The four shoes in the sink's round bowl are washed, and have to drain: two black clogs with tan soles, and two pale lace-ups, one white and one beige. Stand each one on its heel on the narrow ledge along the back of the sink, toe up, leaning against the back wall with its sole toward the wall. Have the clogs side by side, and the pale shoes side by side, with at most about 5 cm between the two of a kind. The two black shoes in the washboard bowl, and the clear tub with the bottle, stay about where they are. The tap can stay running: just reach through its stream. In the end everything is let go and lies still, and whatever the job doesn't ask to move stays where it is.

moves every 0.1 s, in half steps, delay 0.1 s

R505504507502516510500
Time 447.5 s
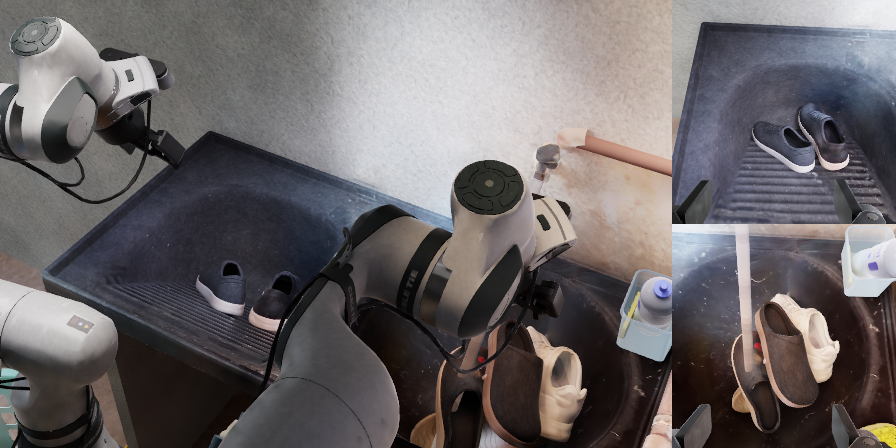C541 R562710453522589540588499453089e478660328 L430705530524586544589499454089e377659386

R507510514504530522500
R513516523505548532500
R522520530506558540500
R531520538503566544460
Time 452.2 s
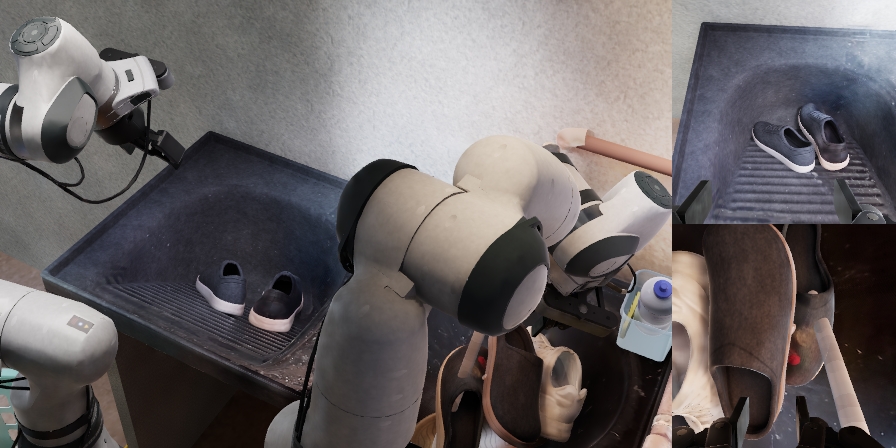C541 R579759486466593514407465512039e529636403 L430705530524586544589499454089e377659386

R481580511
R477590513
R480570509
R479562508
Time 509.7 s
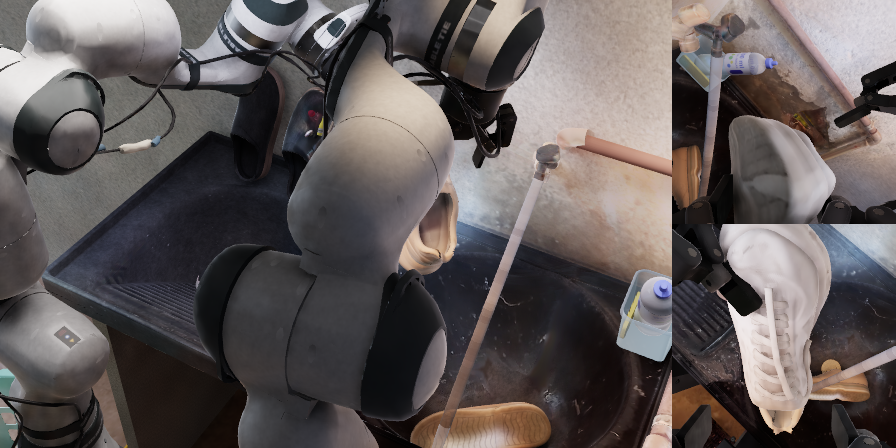C541 R541678488484597516597513522089e500632372 L535684511567547443493427432062e412634459

hold
hold
hold
hold
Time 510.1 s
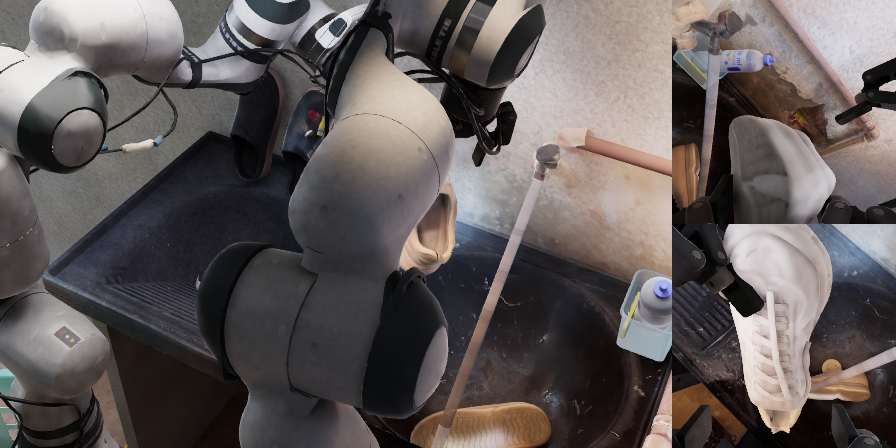C541 R541679489483597515597513522089e500632372 L535684511566547442492427432062e413634460

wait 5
R495520504
R491540510501500497500
R488560515
R487574522505502496500
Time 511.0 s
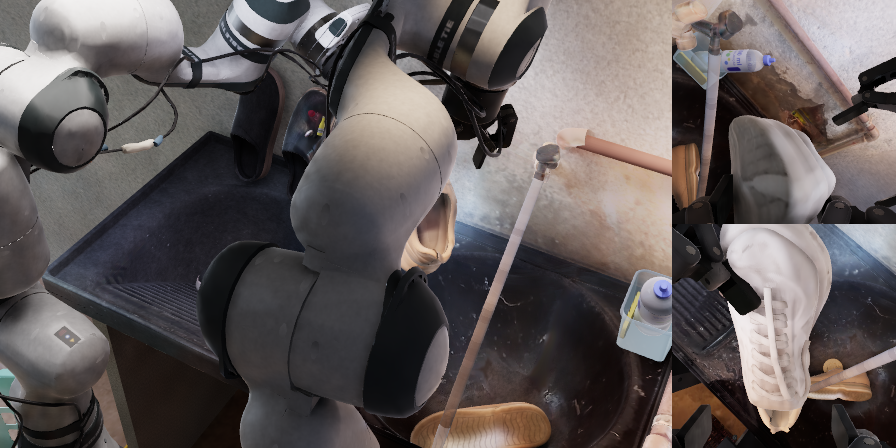C541 R541681489483597515597514522089e500632372 L535684511566547442492427432062e413634460

R487578522505502496500
R488574519505502496500
R488564513
R489554510
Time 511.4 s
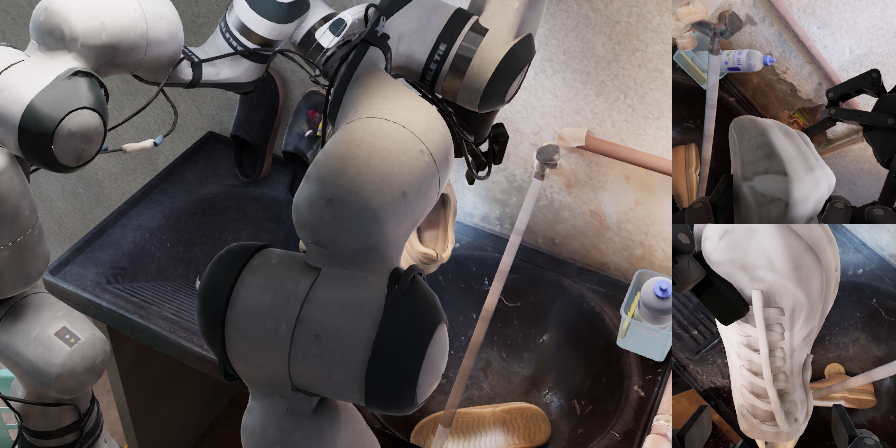C541 R540691491483597515597514522089e500632372 L535684511566547442492427432062e413634460

R491544510
R492536507505500496500
R492532507505500496500
R492530507
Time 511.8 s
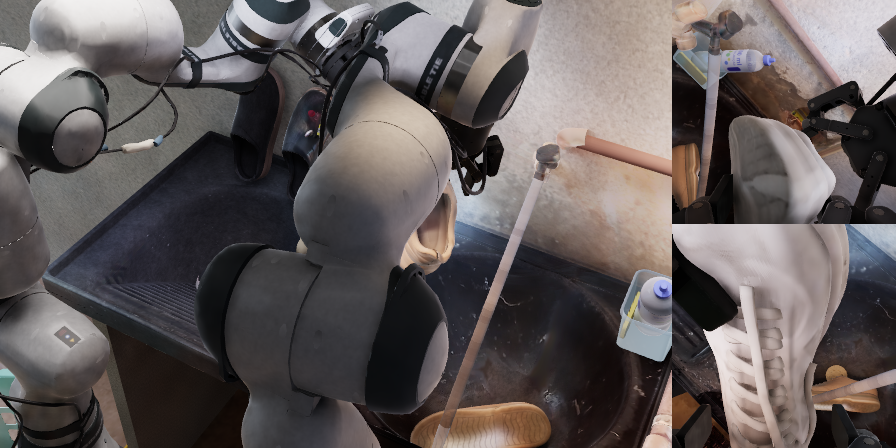C541 R539695492483597515597514522089e500632372 L535684511566547442492427432062e413634460

R492530507
R492532507
R494528507
R494522507
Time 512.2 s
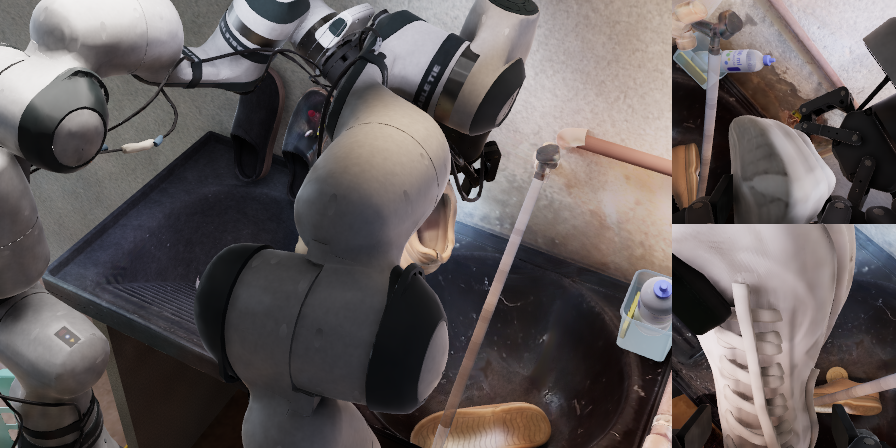C541 R539698492483597516597514522089e500632372 L535684511566547442492427432062e413634460

R495516504
R496512506
R496512506
R495512504
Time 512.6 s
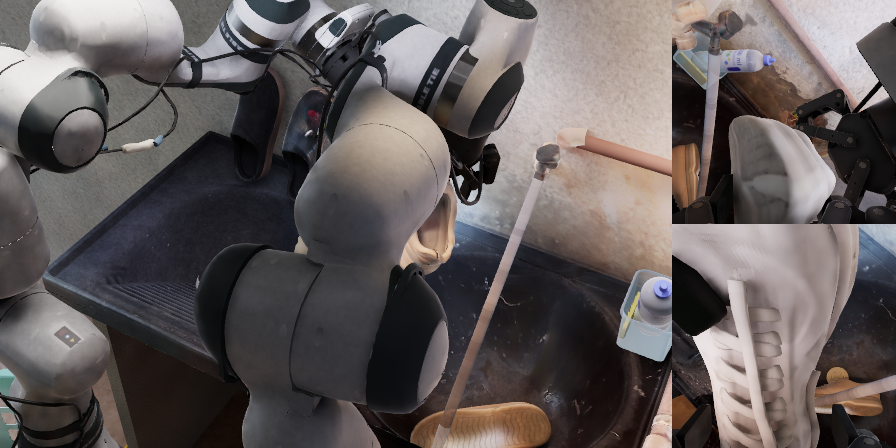C541 R539698493483597516597513522089e500632372 L535684511566547442492427432062e413634460

R494510502
R495506498501500497460
R499502496501500497460
R499498496501502497460
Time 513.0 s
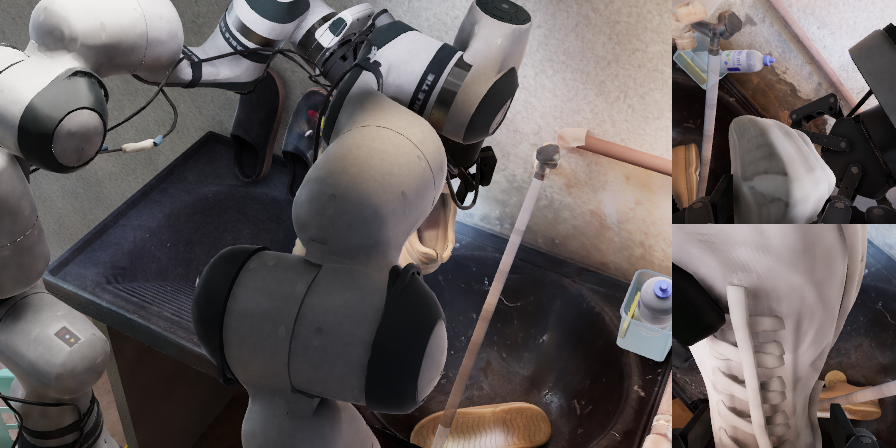C541 R537700494484597517597512522075e499632372 L535684511566547442493427432061e413634460

R505500496499502498460
R506504498497502499460
R504504501497502499460 L504498499
R504504501497502499460 L504498499
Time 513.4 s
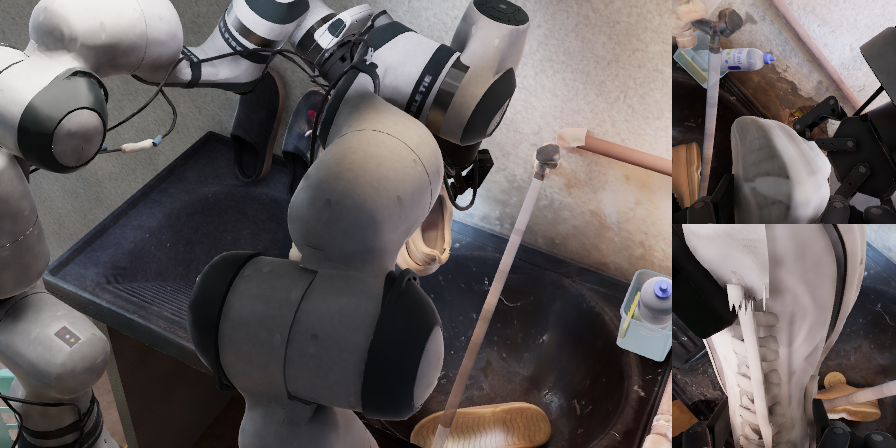C541 R538699493484597518597511522063e499632371 L535684511566547442492427432060e413634460

R504504501497502499460 L504496499
R504504501 L504496499
R504504501 L504496501
R504504501 L504496501
R504504501 L504496499
R504504501 L504496501
R504504501 L504496499
R504504501 L502496499
R504504501 L502496499
R504504501 L502496499
R504504501 L502496499
R504504501 L502496499
R504504501 L502496499
R504504501 L502496499498498501529
R504504501 L502496499498498501529
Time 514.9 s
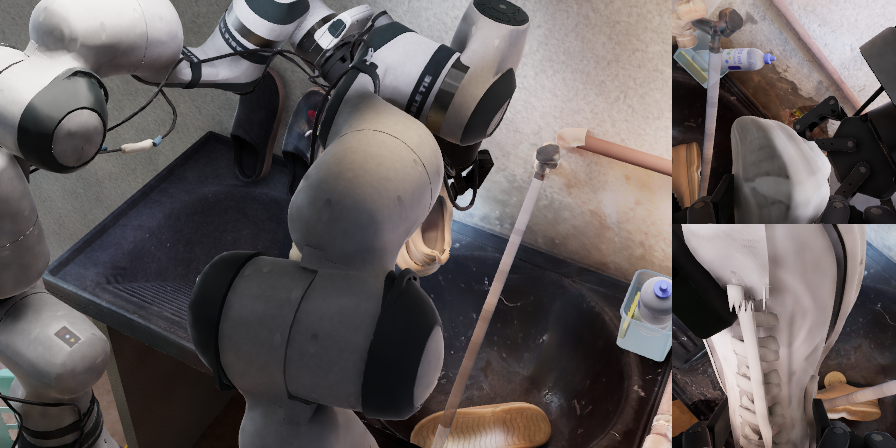C541 R538699493484597518597511522063e499632371 L535684511566547442492427432060e413634460

R504504501 L502496499498498501529
R504502501498500501460 L498500501502502499521
R503494503503498501460 L493510505506504500512
R502484506504498501460 L494520507506506500500
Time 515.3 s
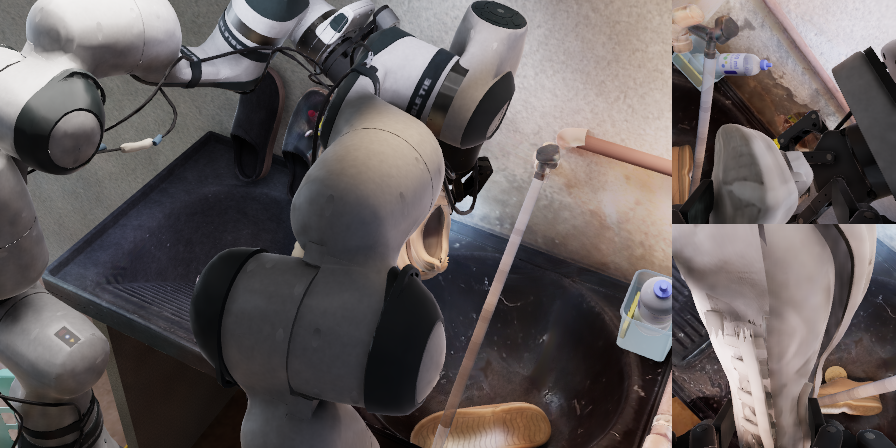C541 R538703492485598515597512521057e499632372 L536681510568546442494425434090e412633459

R499476504506498500460 L495526508504506501500
R499476504506498500490 L495526508504506501500
R499478504 L495526508504506501500
R498484501 L494522507504504501500
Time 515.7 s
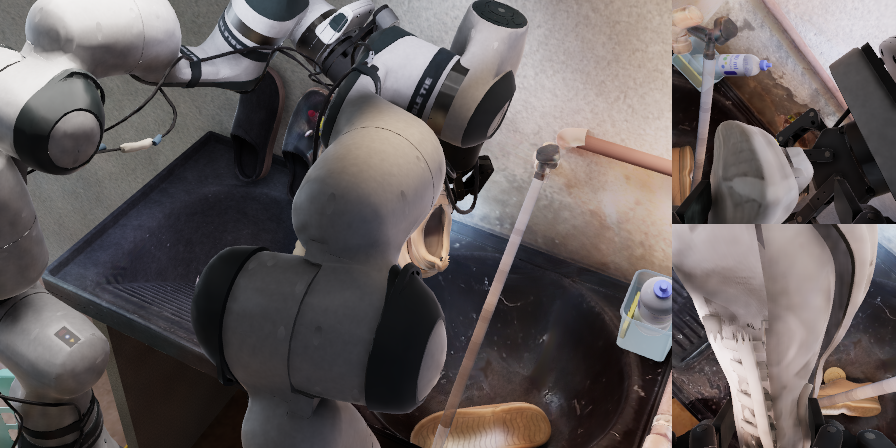C541 R539701493485598517597511521057e499632372 L536682510567546442493426433090e412634459

R497492497 L493514505
R497498497 L494504502
R497502497 L496498499
R495504498 L497496499
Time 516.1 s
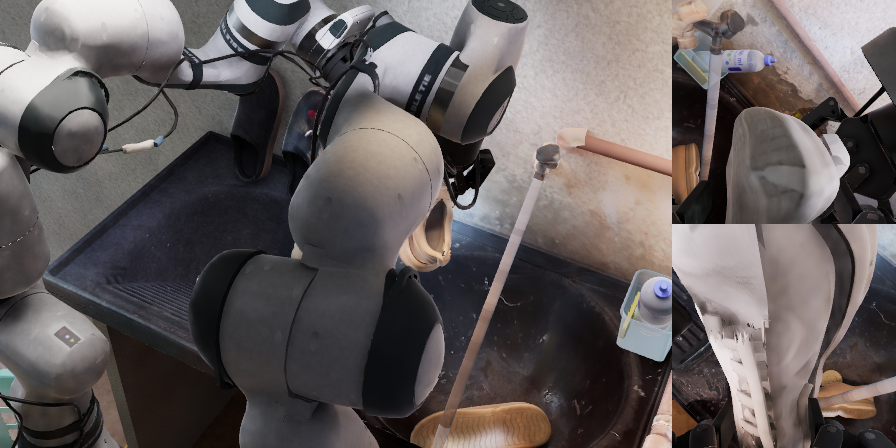C541 R539699493486597518597510522057e499632371 L536685511566547442493427432090e413634460

R495504498 L497496499
R495504498 L483484513
R495504498 L468474524
R497504497 L448458545
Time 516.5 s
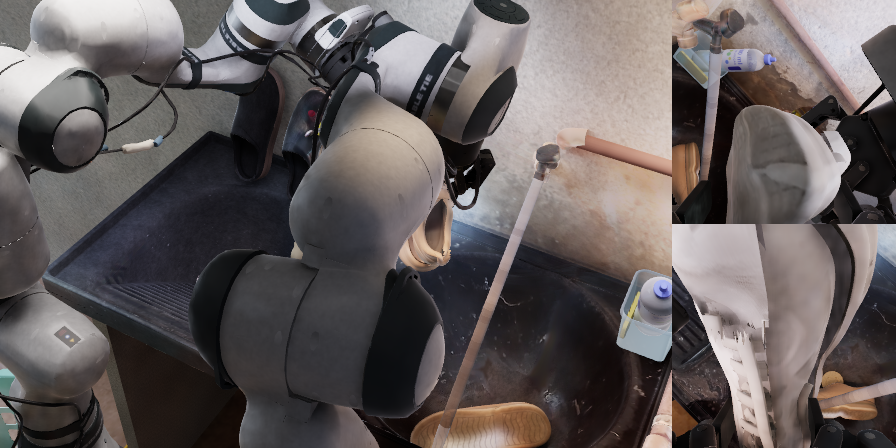C541 R538699493485597518597511522057e499632371 L534684512566547441493426433090e412634460

R497504497 L434446558
R499504498 L410456563507492508500
L391472563512484515500
R502524529505512496490 L369504548520470527500
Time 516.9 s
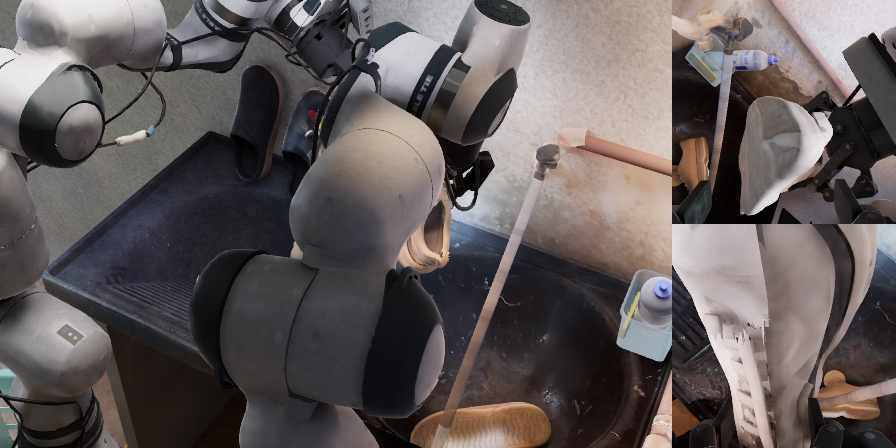C541 R538700493485597517597512522057e499632372 L522679522566550445495429430090e409633459

R502544559510522492490 L352528531528458535500
R505570596517536489490 L339550514533446537500
R505588619521544488490 L334562506537440537500
R508598631524548489490 L327568499538436535500
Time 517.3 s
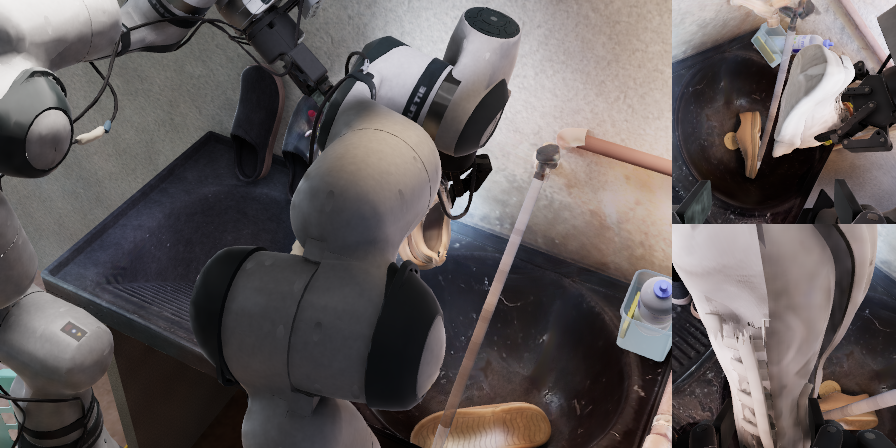C541 R539707503491596526599507510057e500632375 L499684530564569467522442421090e401632446

R512600636526550488490 L325574498540434534500
R517596639528550490490 L325576500541432532500
R520594642528550490490 L327578504543432529500
R522588641528546490490 L329578505544432527500
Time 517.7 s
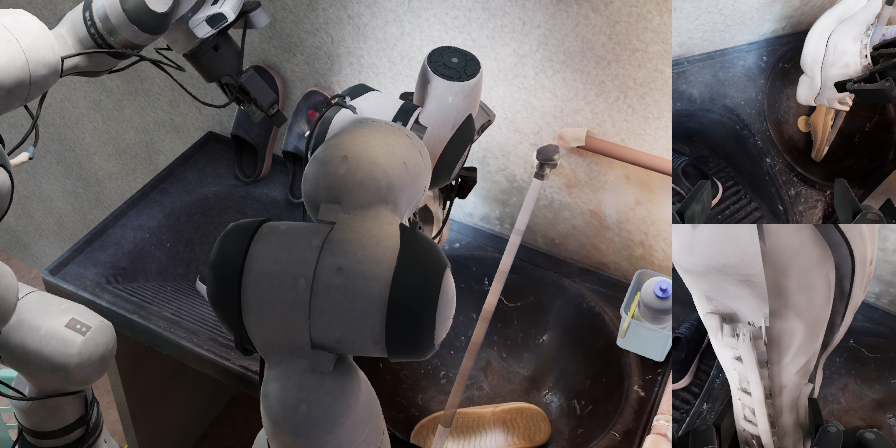C541 R541722521502592539599503486057e504631387 L473693533555583500553465423090e392635421

R518584642529544492490 L330576507545432524500
R515574635530538495490 L343570507544436520500
R510564633529532498490 L353564507543442518500
R499548603525522499490 L372552506538450516500
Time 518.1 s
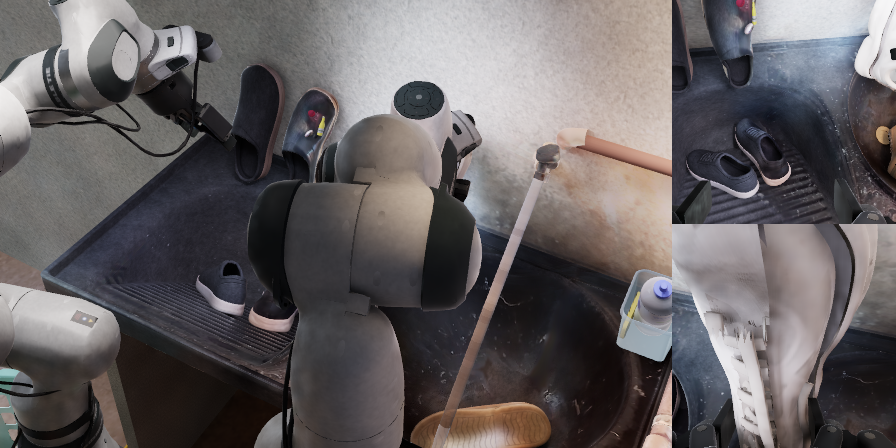C541 R545735537516587547594501465057e512633401 L450703536540586531576487437090e392644400

R489536574520514501490 L389544506535454513500
R484516549515508501490 L427528505524468508500
R482498532511502500490 L458516502516478503500
R479486525508498499490 L482506502511486500500
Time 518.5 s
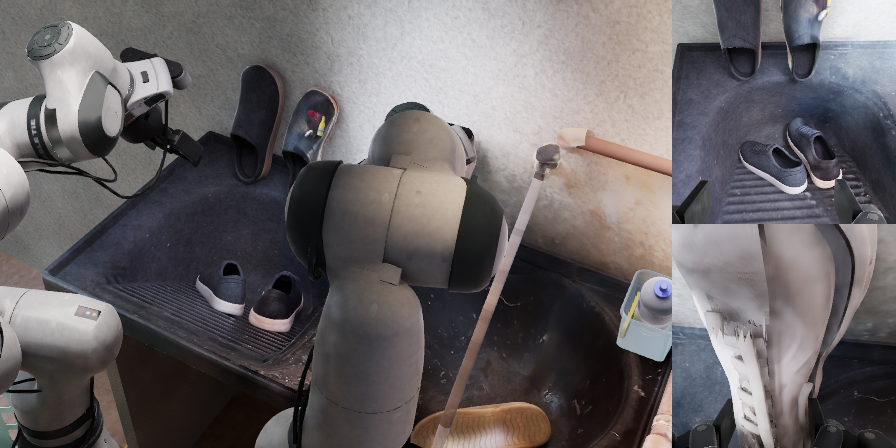C541 R546742544519584550591504458057e518636409 L437708536530584546585499448090e395653388

R477482523508496499490 L491500505508490499500
R476482522508496499490 L496498506506490498500
R475486520508496497490 L496500506504490499500
R480490516506496498490 L498500505504492499500
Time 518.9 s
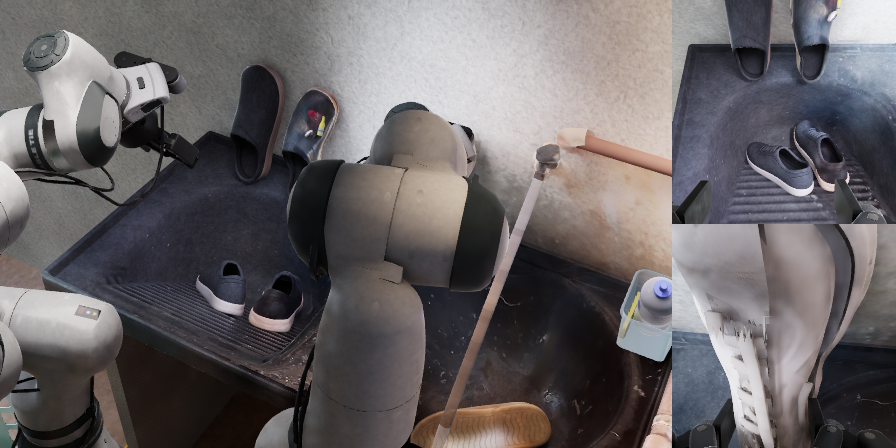C541 R545740545519583552591505459057e518636410 L436708536529583549587499450090e395655386

R486494509
R498498505
hold
R504500501
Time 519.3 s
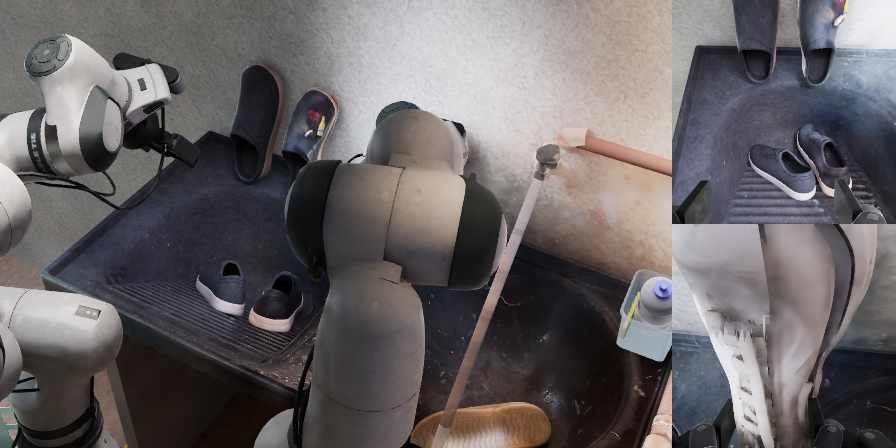C541 R543739546519582554592505460057e518636410 L436708537528582550588500452090e395655386

hold
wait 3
R502506510496500501490
R504512522492498501490
R503512520492498501490
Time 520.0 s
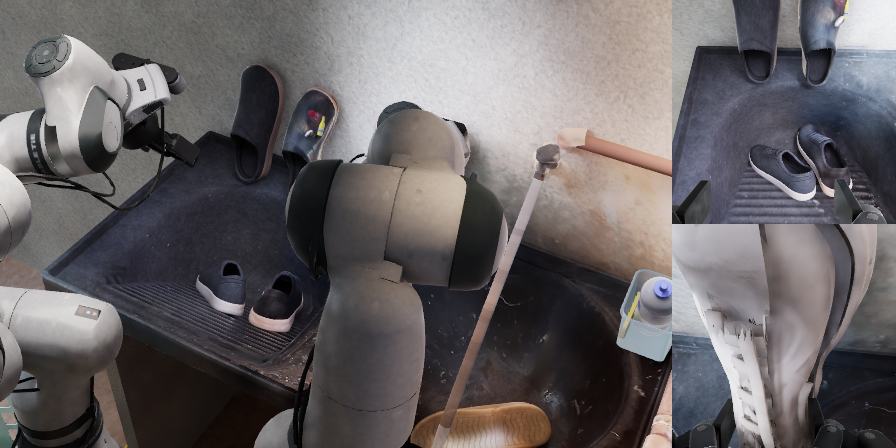C541 R544739547519582554591505460057e518636411 L436708537528582551588500452090e395655385

R503510514492498501490
R500516506494498500490
R498520501494498500490
R499528496496498499490
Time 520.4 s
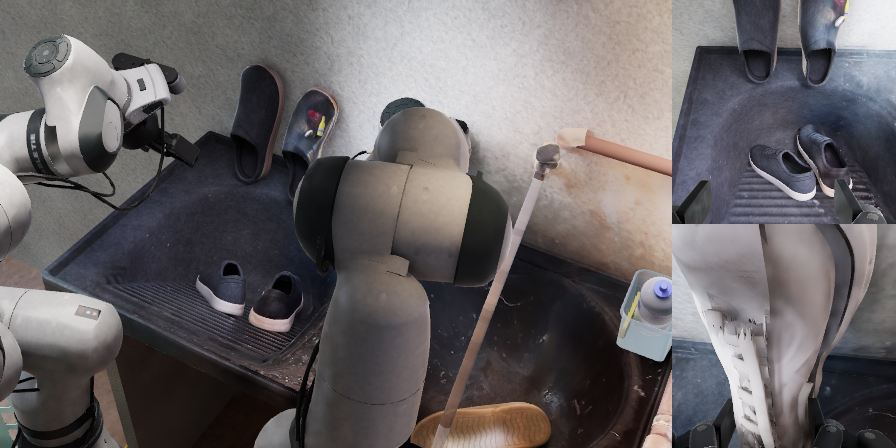C541 R544741549518583553591506460057e520638413 L435708537528582551588500452090e395655385

R499532496
R501532497
R502528499
R499530496
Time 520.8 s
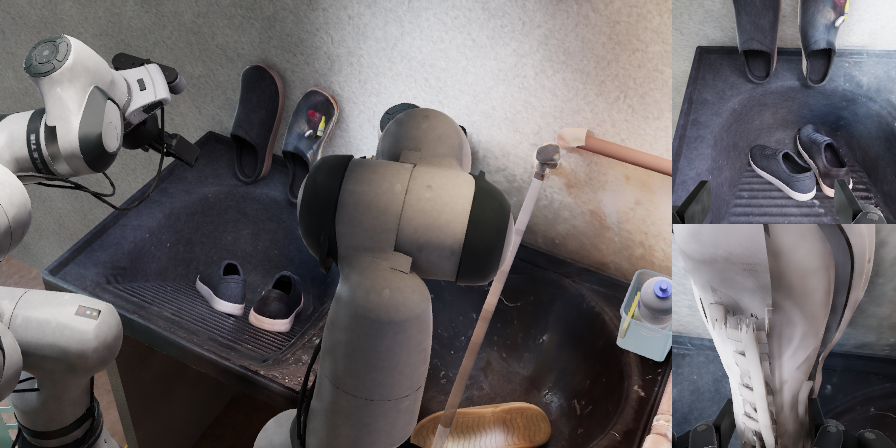C541 R544743550519583553592504461057e521638414 L435708537528582551588500452090e395655385

R498530494
R496530495494500502514
R495532493494500502510
R495532493494500502520
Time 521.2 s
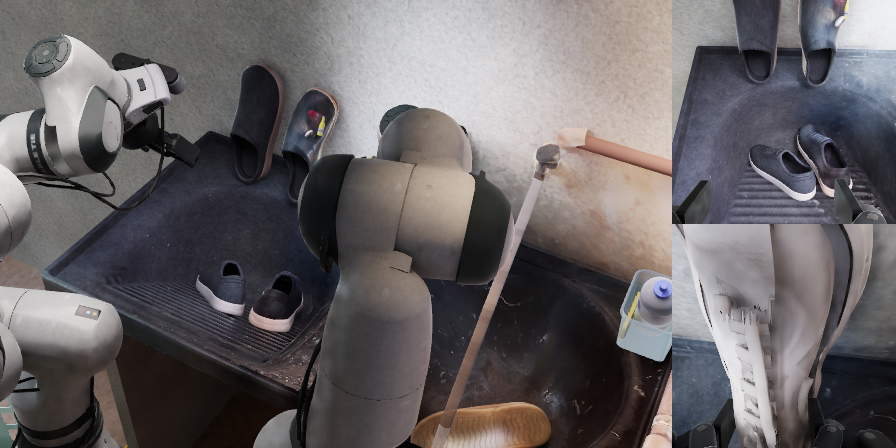C541 R545744550519583553592504461063e521638415 L435708537528582551588500452090e395655385

R495530493494500502514
R495526491494500502509
R493524492
R495516493
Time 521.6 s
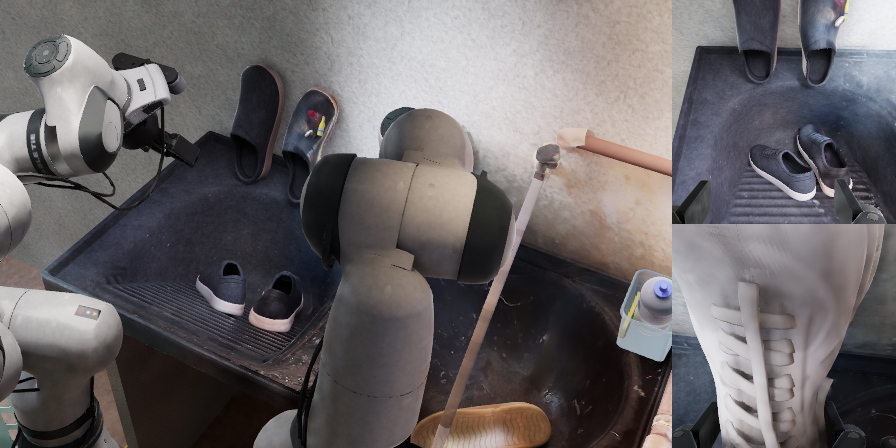C541 R544746550518584552592505461077e521639416 L435708537528582551588500452090e395655385

R498506494
R499500496
R499498496
R499498496
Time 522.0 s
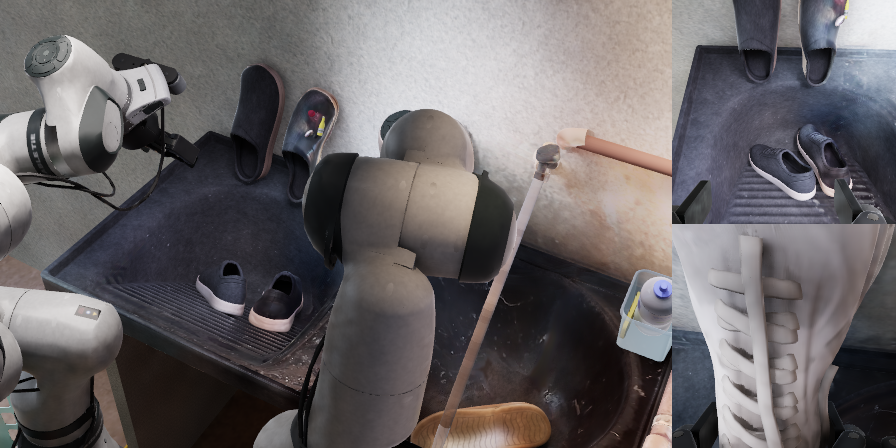C541 R544748549518584551592504461077e522639416 L435708537528582550588500452090e395655385

R499498496
R499498496
R498484490500500500512
R496470484500500500512
R496470484500500500510
R498474484
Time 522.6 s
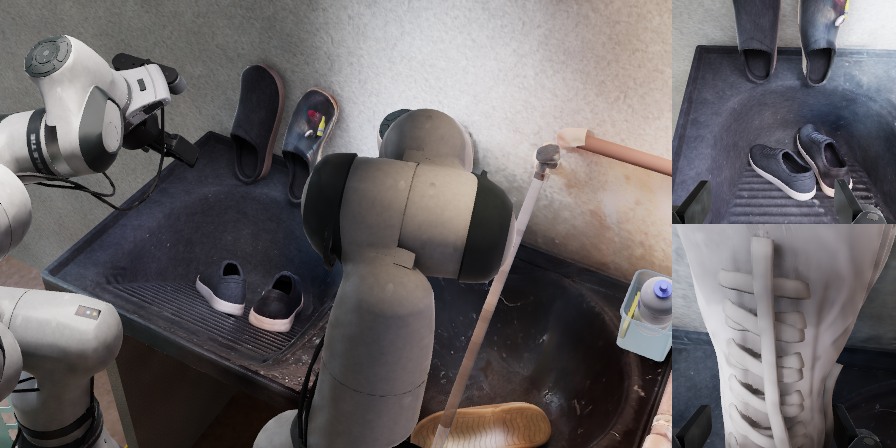C541 R543746550518584551592505460089e521639416 L435708537528582550588500452090e395655385

R502482482
R505490483
R506494483
R506496483
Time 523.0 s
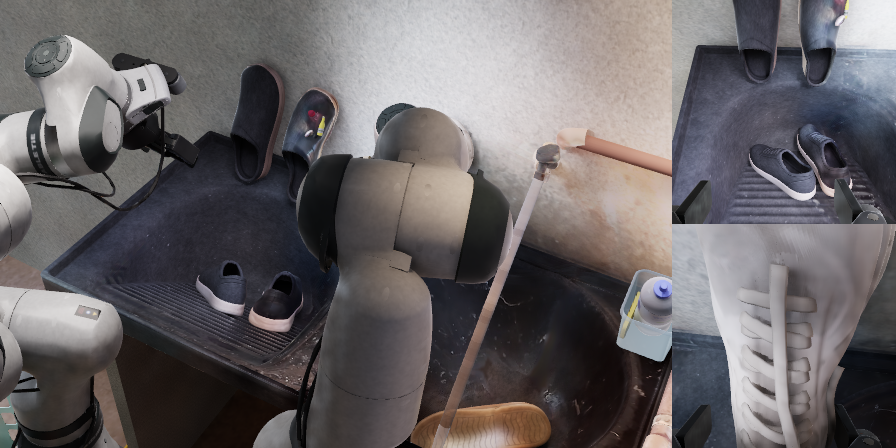C541 R543744549518584551592505460089e520638414 L435708537528582550588500452090e395655385

R505494485
R505494490
R504496494
hold
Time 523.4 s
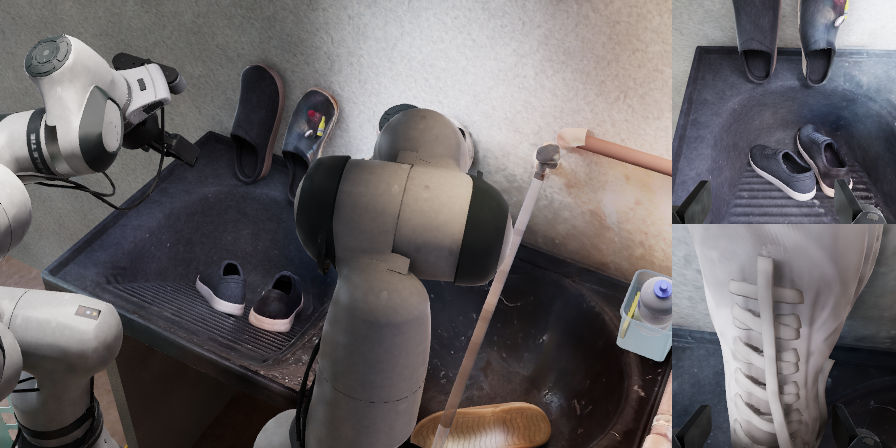C541 R544744548518584551592504461089e520638413 L436708537528582550588500452090e395655386

hold
hold
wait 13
R495482493
R491464482
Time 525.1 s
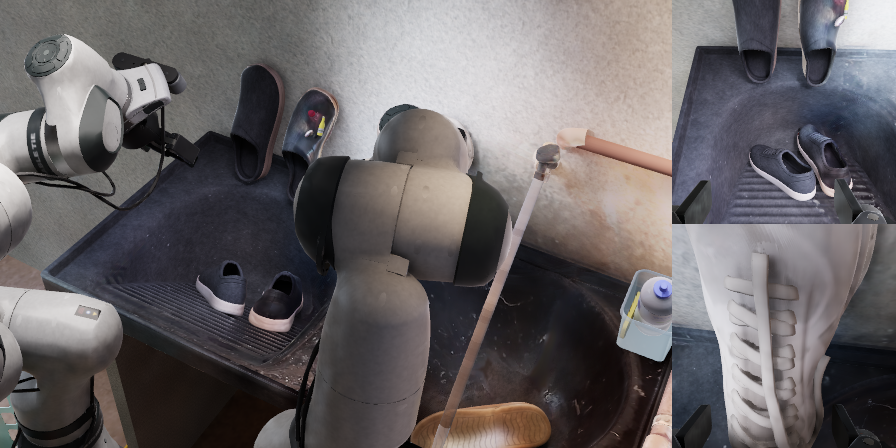C541 R544744547518584551592505461089e519637412 L436708537528582550588500452090e395655386

R485436465
R484412444
R488422409490508495500
R491440378478516493500
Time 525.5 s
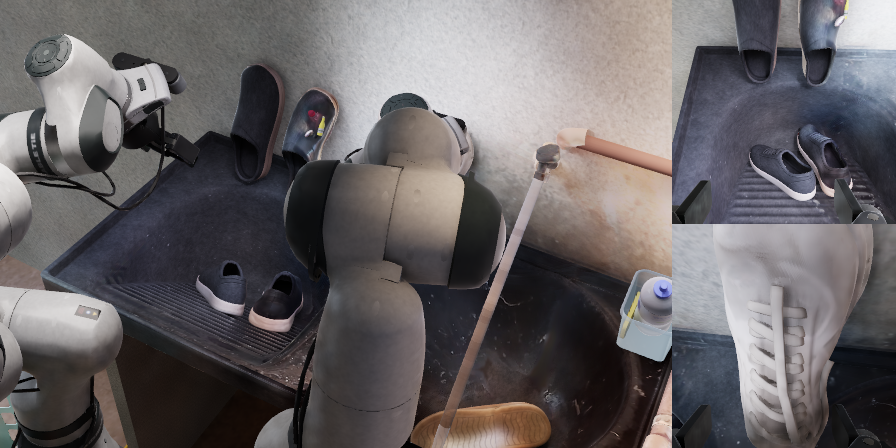C541 R541735545516585551592507460089e515635407 L436708537528582550588500452090e395655386

R505500351464530490500
R516550341455542489500
R525592342450550486500
R535616351451552484500
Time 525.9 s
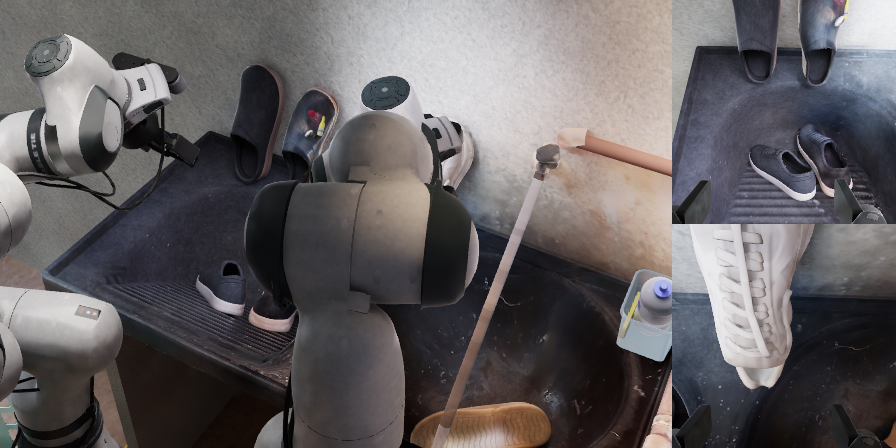C541 R541739525525593528584493446089e509633400 L436708537528582550588500452090e395655386

R537626363453552481500
R537632376456550480500
R535638387458548479500
R534642394460546478500
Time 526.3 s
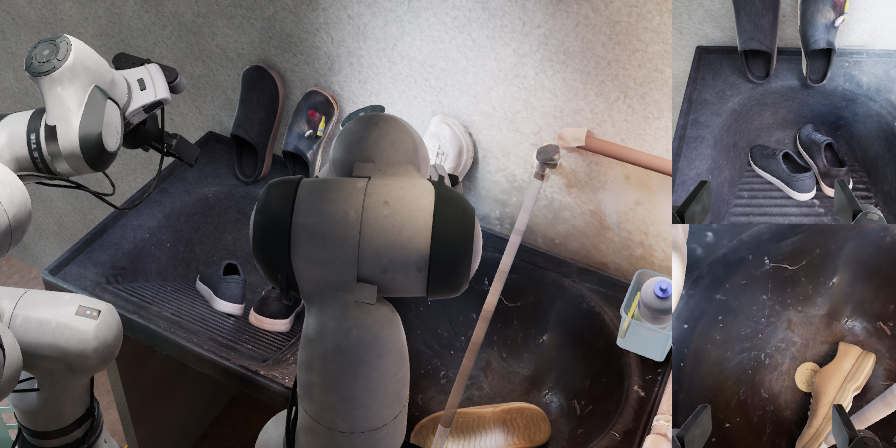C541 R544758504536593496567471432089e512634405 L436708537528582550588500452090e395655386

R531642404462542478500
R527642411464540477500
R526630426468536476500
R527622439472532476500
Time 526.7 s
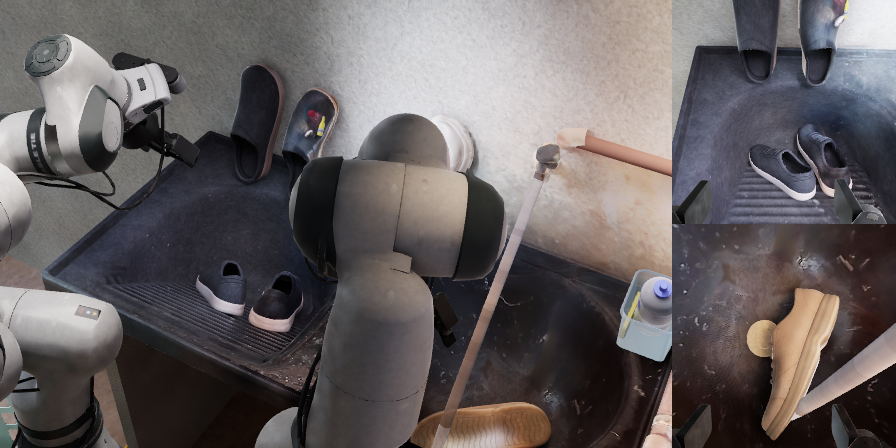C541 R547778487539587470550452428089e521640418 L436708537528582550588500452090e395655386

R528606454477526477500
R529592462479522478500
R525558480487514481500
R522530496494506485500
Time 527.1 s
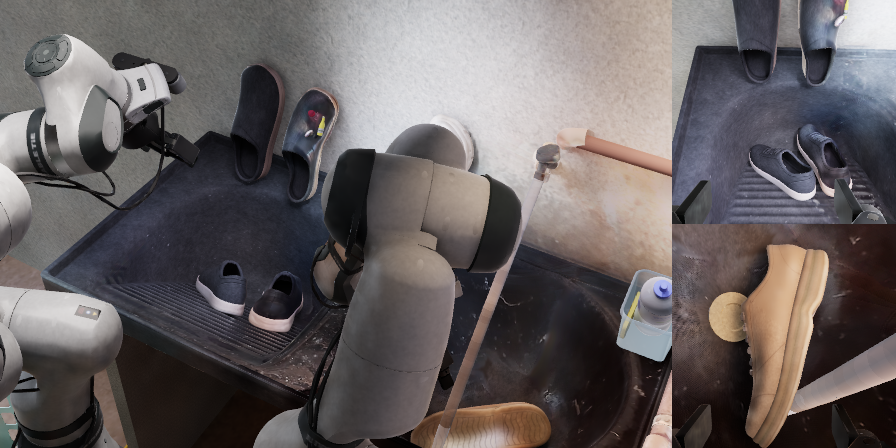C541 R548793478539580454538441429089e527648429 L436708537528582550588500452090e395655386

R522508507500502487500
R522494509502500487500
R522490507502500487500
R521490505502498489500
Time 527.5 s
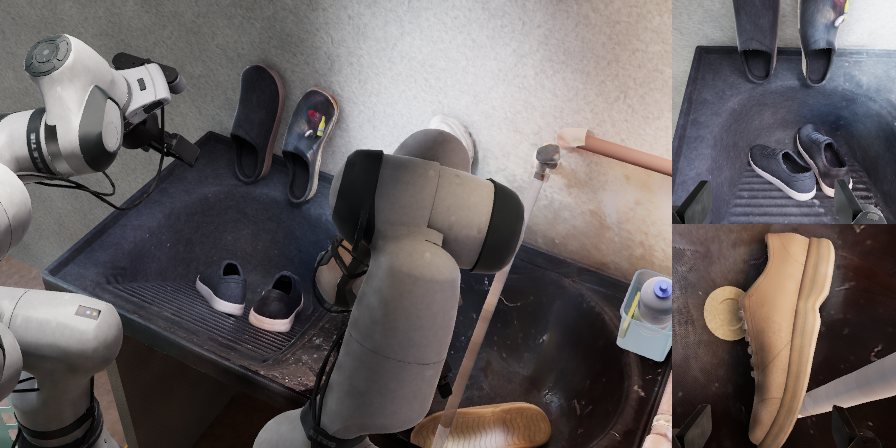C541 R549795479540579453536439429089e528651433 L436708537528582550588500452090e395655386

R516494503501498491500
R511496500500498494500
R506496500
hold
